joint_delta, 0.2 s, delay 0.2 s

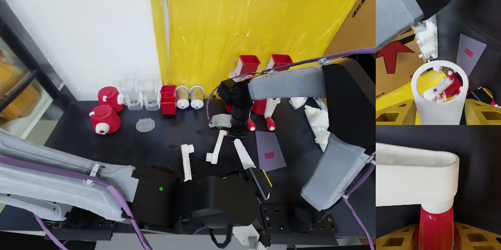R joints 29 107 66 -49 7 -53, 289 -175 14, 6 -11 -99, 99 -14 7, 26. L joints -94 89 55 3 -28 90, 43 -137 186, 41 -80 -44, 4 49 -87, 36. Camera -82 9 553, 61 1 -79, 1 -100 0

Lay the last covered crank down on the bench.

R526414477444489531474 L500500500500500500493
